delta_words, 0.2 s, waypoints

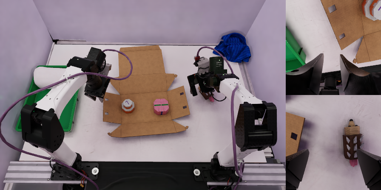R 279 856 563, -20 79 57, 92 -5 38, 92. L -200 795 468, 6 97 24, 96 0 -28, 31. Camera 943, 0 85 52, 100 0 0

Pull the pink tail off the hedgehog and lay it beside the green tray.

R right 26 down 1 away 6 tipnear 9 ccw 8 tipright 2 open 1 L down 1 tipaway 0 open 1
